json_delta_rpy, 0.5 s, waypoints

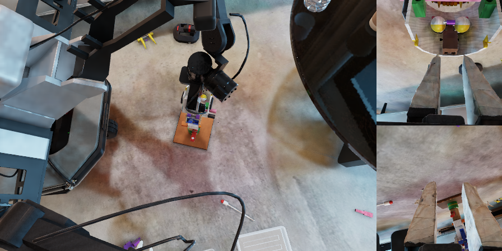R 166 -402 117, 2 48 -88, -84 49 25, 25. L 331 71 287, 6 23 -97, -97 23 -1, 26. Camera 298 -308 987, 0 33 -94, 100 0 0

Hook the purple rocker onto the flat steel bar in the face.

{"right": {"position": {"x": -42.5, "y": -23.1, "z": -33.5}, "rotation": {"roll": -7.7, "pitch": 10.0, "yaw": -20.1}, "grip": 0.23}, "left": {"position": {"x": -0.3, "y": -0.5, "z": 0.2}, "rotation": {"roll": -0.1, "pitch": -0.2, "yaw": 0.3}, "grip": 0.25}}
